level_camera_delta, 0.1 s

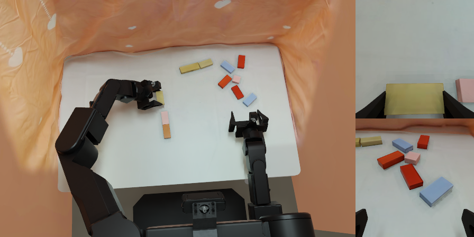R 255 1143 376, -6 37 93, 100 -1 7, 99. L -89 1163 451, 69 71 11, 15 1 -99, 56. Camera 1198, -1 95 30, 100 1 0

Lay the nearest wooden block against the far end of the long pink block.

R501502499 L504508499499500500490
